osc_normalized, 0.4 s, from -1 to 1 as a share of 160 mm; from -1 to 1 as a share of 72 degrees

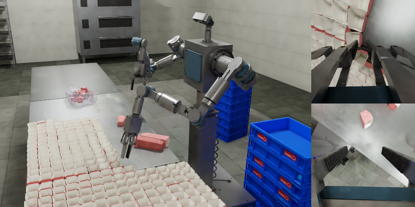R 328 -406 204, 19 5 -98, 60 -80 7, 92. L 597 253 81, 31 12 -94, -89 -32 -33, 23. Camera 947 1675 906, -32 -88 -34, -94 34 0

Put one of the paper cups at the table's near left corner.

[0.000, 0.000, 0.000, 0.000, 0.000, 0.000, -0.97, 0.060, 0.041, -0.063, -0.018, 0.056, -0.018, 0.50]
